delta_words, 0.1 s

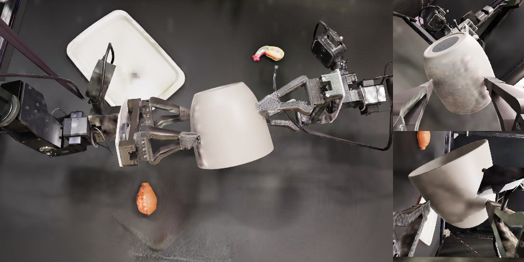R 106 564 206, -99 10 -11, -10 -99 -7, 72. L -5 568 185, 100 0 7, 5 -67 -74, 72. Camera 703, 1 96 30, 100 -1 0

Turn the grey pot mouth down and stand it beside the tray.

R left 15 up 8 away 9 tipaway 12 ccw 1 tipleft 3 L left 6 up 7 away 18 tipaway 11 cw 2 tipleft 1 close 1
